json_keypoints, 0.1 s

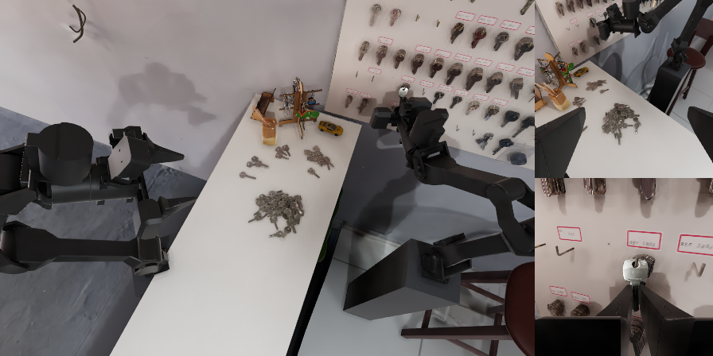R 418 -298 202, 99 -2 -13, -2 -100 0, 4. L 66 213 403, 33 -80 -51, -92 -38 1, 86. Camera -178 49 883, 46 3 -89, 3 -100 -2
{"right": {"points": [299.2, -294.9, 217.7, 418.4, -285.5, 202.1, 417.8, -309.7, 202.2]}, "left": {"points": [27.2, 308.6, 463.7, 17.2, 192.6, 403.3, 115.2, 233.1, 402.4]}}

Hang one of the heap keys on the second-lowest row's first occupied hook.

{"right": {"points": [301.3, -295.8, 204.0, 421.4, -288.7, 198.5, 420.9, -308.7, 198.7]}, "left": {"points": [27.2, 308.4, 463.7, 17.1, 192.5, 403.1, 115.1, 232.9, 402.1]}}
